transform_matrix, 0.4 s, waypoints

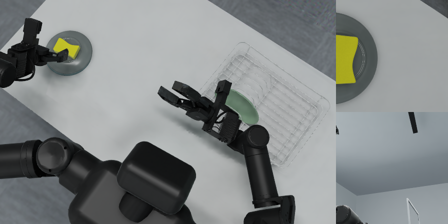R 330 143 342, -13 86 49, -17 47 -87, 84. L 294 598 139, 61 14 -78, 23 -97 0, 108. Camera 26 -74 1433, 22 15 -96, 56 -83 0
right matrix: 0.977 -0.170 -0.133 0.330 0.199 0.468 0.861 0.143 -0.084 -0.867 0.490 0.342; gripper: 0.084
left matrix: 0.757 0.232 0.611 0.294 0.181 -0.973 0.144 0.598 0.628 0.002 -0.779 0.139; gripper: 0.108

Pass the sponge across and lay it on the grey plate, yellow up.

right matrix: 0.976 -0.171 -0.132 0.330 0.198 0.468 0.861 0.143 -0.085 -0.867 0.491 0.341
left matrix: 0.759 0.228 0.610 0.293 0.180 -0.974 0.139 0.595 0.625 0.004 -0.780 0.140
